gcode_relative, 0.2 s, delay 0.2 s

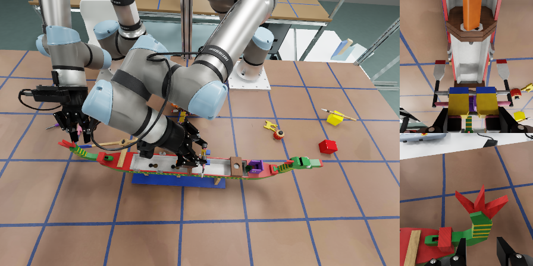R 552 -339 190, 70 0 -71, -7 -100 -7, 37. L 613 64 228, 5 71 -71, -100 6 -2, 57. Camera 816 17 706, -50 7 -86, 2 100 6

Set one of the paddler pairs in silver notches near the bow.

T1 G91 G1 X0.0 Y0.0 Z0.0 A0.0 B0.0 C0.0 S36.6
T2 G91 G1 X-0.7 Y0.0 Z-6.7 A0.0 B0.0 C0.0 S16.7
